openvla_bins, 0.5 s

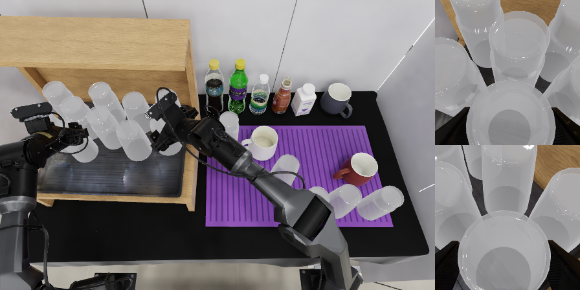R -144 -50 738, -57 -13 81, 65 -68 34, 66. L -387 -34 708, -14 -25 96, 98 -18 9, 60. Camera 865, -1 -46 -89

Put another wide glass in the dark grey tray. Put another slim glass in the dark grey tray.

128 133 137 128 127 130 65 128 130 134 128 128 128 47
